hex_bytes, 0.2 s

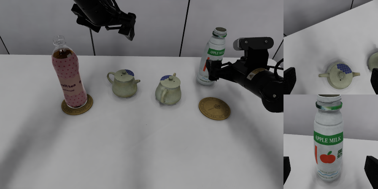R 250 306 469, -12 29 95, 99 0 13, 98. L -71 227 494, 26 80 55, 90 1 -43, 98. Camera 442, 1 68 73, 100 -2 0

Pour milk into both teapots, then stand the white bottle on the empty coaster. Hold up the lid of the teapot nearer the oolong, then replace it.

80080080080080080000177F8238A47ED7E580F015
